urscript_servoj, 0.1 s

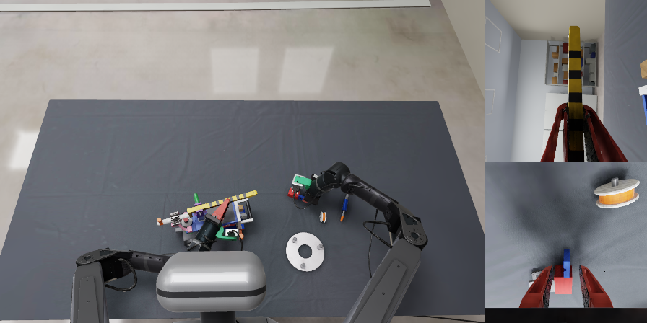R joints 23 133 -92 -6 -65 -25, 495 -308 43, 8 23 -97, -92 40 1, 34. L joints 3 155 -46 131 73 11, 412 -4 225, 86 -50 0, -1 -3 -100, 12. Camera 65 -30 1208, 45 -3 -89, -3 -100 2
servoj([0.4010, 2.3290, -1.6069, -0.1083, -1.1281, -0.4295]) # right
rq_move(167) # right
servoj([0.0603, 2.7078, -0.8061, 2.2876, 1.2717, 0.1944]) # left
rq_move(224) # left

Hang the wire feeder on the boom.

servoj([0.3901, 2.3396, -1.6213, -0.1149, -1.1196, -0.4354]) # right
rq_move(166) # right
rq_move(255) # left
